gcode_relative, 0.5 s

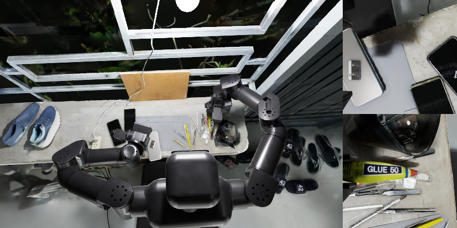R 420 -218 75, -25 4 -97, 16 99 0, 32. L 261 201 111, 0 1 -100, 94 -34 0, 89. Camera 68 53 1216, 32 -2 -95, -7 -100 0

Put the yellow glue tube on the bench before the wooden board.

T1 G91 G1 X17.3 Y66.1 Z-8.3 A-0.1 B-0.4 C-19.8 S17.9
T2 G91 G1 X0.0 Y0.0 Z0.0 A0.0 B0.0 C0.0 S90.4
